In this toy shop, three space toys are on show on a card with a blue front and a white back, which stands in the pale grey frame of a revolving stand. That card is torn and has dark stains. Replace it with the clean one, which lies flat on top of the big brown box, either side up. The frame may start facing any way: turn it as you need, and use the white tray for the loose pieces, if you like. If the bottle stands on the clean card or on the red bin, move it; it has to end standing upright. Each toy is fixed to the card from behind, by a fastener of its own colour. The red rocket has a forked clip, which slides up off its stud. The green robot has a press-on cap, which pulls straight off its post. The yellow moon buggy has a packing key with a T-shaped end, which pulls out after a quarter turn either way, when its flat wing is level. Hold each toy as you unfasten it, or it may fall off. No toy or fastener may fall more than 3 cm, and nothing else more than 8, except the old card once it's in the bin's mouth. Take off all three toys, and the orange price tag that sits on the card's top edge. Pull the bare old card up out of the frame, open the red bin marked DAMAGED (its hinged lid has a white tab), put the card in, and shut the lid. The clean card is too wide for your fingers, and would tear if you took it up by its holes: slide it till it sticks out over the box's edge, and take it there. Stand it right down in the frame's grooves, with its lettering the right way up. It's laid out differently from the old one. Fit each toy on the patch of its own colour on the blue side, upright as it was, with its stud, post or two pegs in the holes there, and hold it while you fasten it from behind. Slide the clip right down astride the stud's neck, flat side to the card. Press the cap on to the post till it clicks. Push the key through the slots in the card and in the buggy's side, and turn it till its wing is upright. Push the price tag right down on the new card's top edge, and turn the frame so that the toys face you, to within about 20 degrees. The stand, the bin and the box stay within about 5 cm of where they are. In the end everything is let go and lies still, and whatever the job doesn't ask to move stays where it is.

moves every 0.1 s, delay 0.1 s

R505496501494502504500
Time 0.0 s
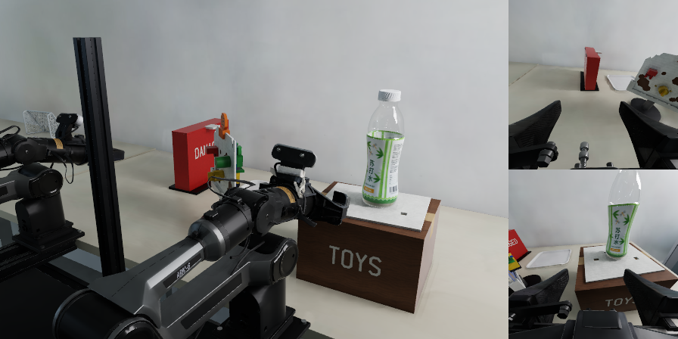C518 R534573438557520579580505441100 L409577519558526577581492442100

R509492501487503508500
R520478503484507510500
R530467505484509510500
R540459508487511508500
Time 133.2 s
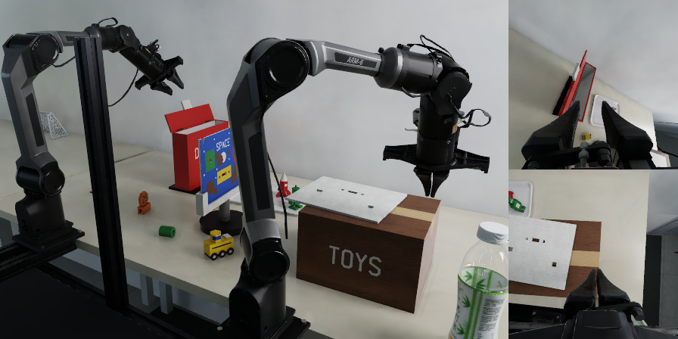C518 R582570432519591537589500454004 L444544575551565556585452477039

L508492469500504503500
L509493469500504503500
L510494465500505503500
L513493458501506503500
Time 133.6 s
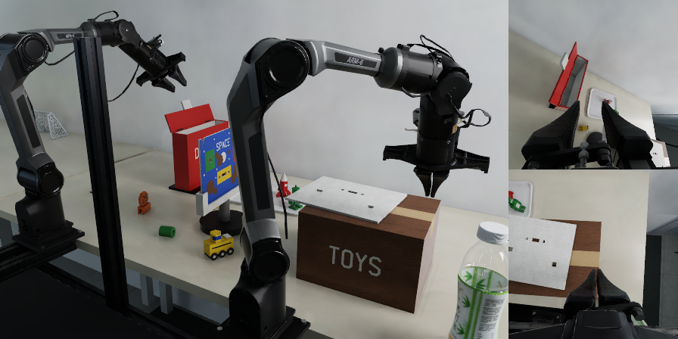C518 R582570432519591537589500454004 L449540563553565554584455471039

L508495469500504503500
L508496469500504503500
L509496466501505503500
L512496459501507503500
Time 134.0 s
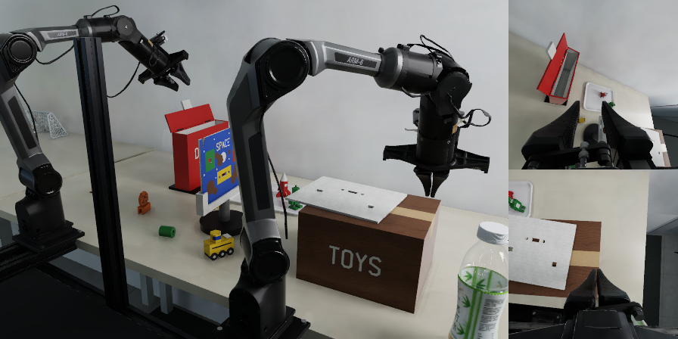C518 R582570432519591537589500454004 L453538552555565552583457465039

L508497470501505503500
L508498470501505503500
L510500466501506504500
L512500459501507504500
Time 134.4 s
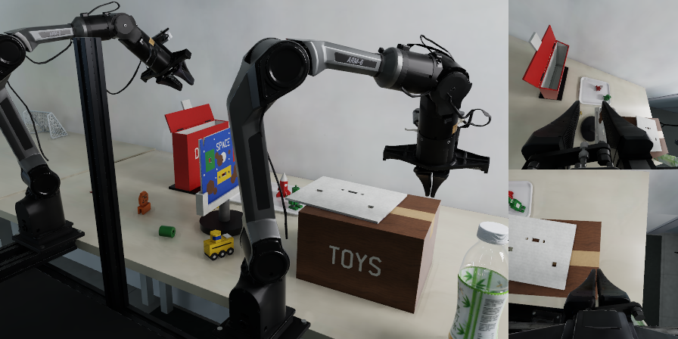C518 R582570432519591537589500454004 L458537541558565548581459458039

L507500471500505503500
L507502472501504504500
L510504468501505504500
L513505461501507505500
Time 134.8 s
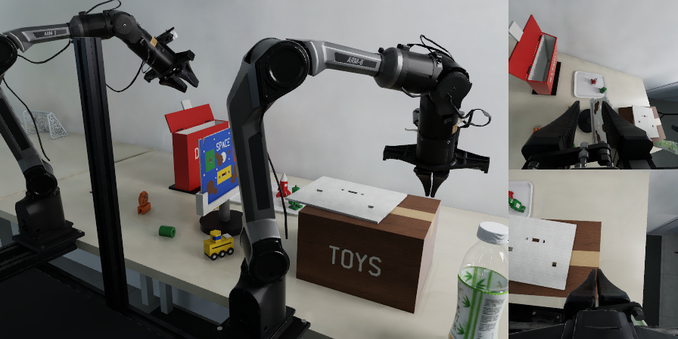C518 R582570432519591537589500454004 L462537530560567545578462451039

L507504472501504504500
L507506473502504505500
L509508470503504506500
L512511464503505507500
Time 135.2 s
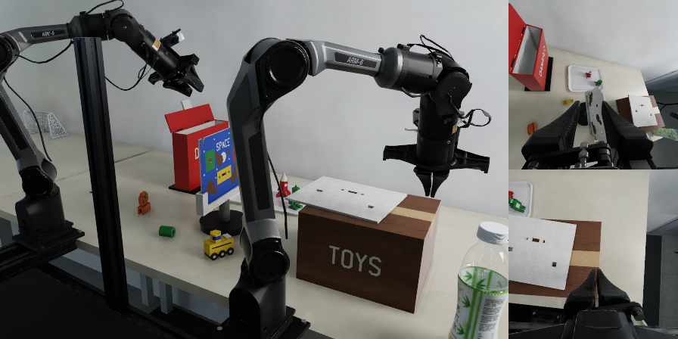C518 R582570432519591537589500454004 L467538519561568541576466444039

L509510476502503506500
L510516478503501507500
L512519475505501508500
L514522471507501509500
